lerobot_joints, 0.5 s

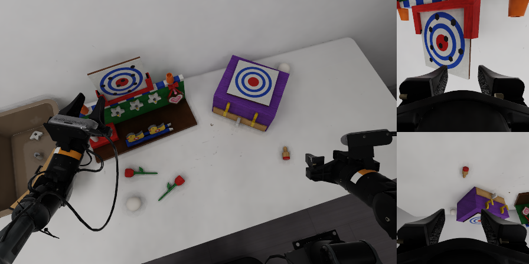R joints -11 43 -31 2 43 -2, 211 -334 203, 60 -11 -79, 18 98 0, 60. L joints -6 110 -54 26 -53 -18, 498 149 236, 88 -47 -3, 47 88 -1, 45. Camera 130 -7 767, 37 -11 -92, -30 -96 0
{"right_j1.pos": -11.4, "right_j2.pos": 43.2, "right_j3.pos": -30.6, "right_j4.pos": 1.8, "right_j5.pos": 43.0, "right_j6.pos": -1.6, "right_grip.pos": 60, "left_j1.pos": -5.9, "left_j2.pos": 109.6, "left_j3.pos": -53.8, "left_j4.pos": 25.7, "left_j5.pos": -52.9, "left_j6.pos": -18.0, "left_grip.pos": 45}

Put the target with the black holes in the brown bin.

{"right_j1.pos": -11.5, "right_j2.pos": 41.5, "right_j3.pos": -29.7, "right_j4.pos": -1.1, "right_j5.pos": 44.9, "right_j6.pos": 1.2, "right_grip.pos": 59, "left_j1.pos": -5.8, "left_j2.pos": 111.6, "left_j3.pos": -56.3, "left_j4.pos": 26.4, "left_j5.pos": -54.4, "left_j6.pos": -18.0, "left_grip.pos": 44}
